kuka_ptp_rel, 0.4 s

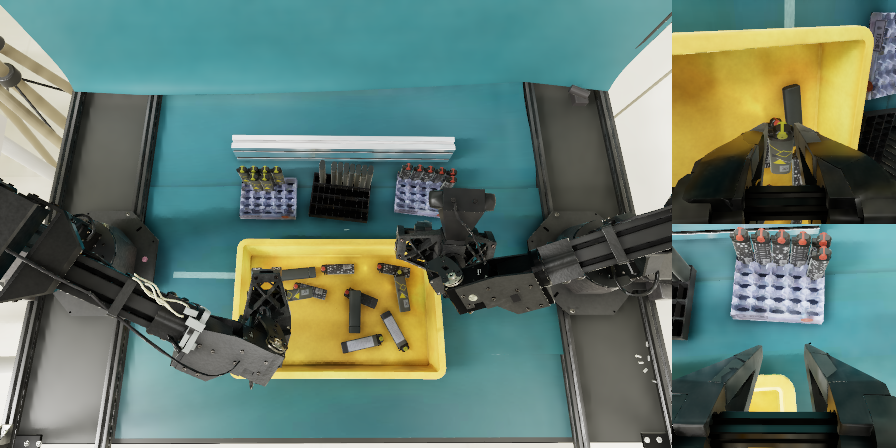R joints 16 5 30 -39 77 126, 48 -164 115, 68 -7 -73, -7 -100 2, 31. L joints -26 15 13 -159 -82 -34, -82 131 93, 45 13 -88, 89 -1 45, 19. Camera -158 24 806, 29 -1 -96, 0 -100 1

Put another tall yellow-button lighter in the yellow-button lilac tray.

R: GRIP(32.0)
L: PTP_REL {A1 0.12, A2 0.21, A3 -0.48, A4 0.02, A5 -0.13, A6 46.82}
L: GRIP(4.3)
